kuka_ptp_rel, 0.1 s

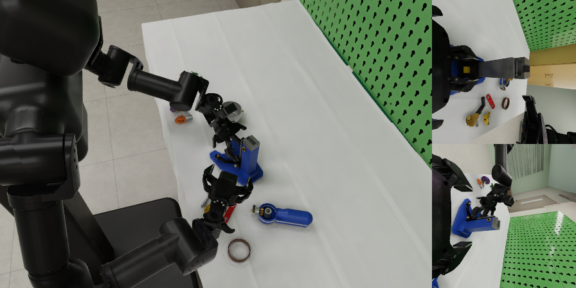R joints 10 -31 13 -106 -27 12 39, 427 -102 166, 49 85 -20, 84 -52 -14, 105. L joints -18 25 -39 -81 12 16 -38, 495 12 65, 35 -80 -48, -92 -40 -1, 43. Camera 242 -662 1050, 14 60 -79, 97 -23 0

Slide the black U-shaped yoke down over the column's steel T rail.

L: PTP_REL {A1 -0.01, A2 -0.06, A3 -0.02, A4 0.21, A5 -0.03, A6 -0.16, A7 -0.01}
L: GRIP(30.7)
